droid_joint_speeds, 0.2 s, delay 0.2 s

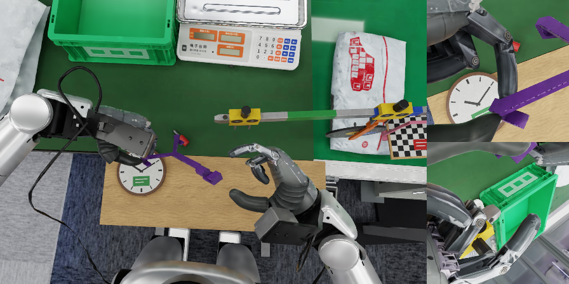R joints -5 -15 31 -126 13 15 3, 274 -51 370, -6 98 -21, 97 11 20, 48, tips 72 126 116, 69 156 133, 26 100 80, 22 99 84, 8 124 87. L joints -43 29 -45 -89 26 -59 27, 300 125 222, -67 -38 -64, -70 60 38, 8, tips 36 -139 98, 22 -131 143, -11 -109 87, -17 -112 85, -26 -133 88. Camera 209 -22 908, 20 2 -98, 9 -100 0

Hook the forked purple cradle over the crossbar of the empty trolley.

[-0.24, -0.01, 0.11, -0.02, 0.06, 0.17, -0.04, 0.71, -0.008, 0.015, -0.016, -0.003, -0.015, -0.002, 0.000, 0.000, 0.000, 0.000, 0.000, 0.000, 0.000, 0.000, 0.000, -0.22, 0.17, -0.41, -0.01, 0.38, 0.07, -0.29, 1.00, 0.000, 0.000, 0.000, 0.000, 0.000, 0.000, 0.000, 0.000, 0.000, 0.000, 0.000, 0.000, 0.000, 0.000, 0.000]
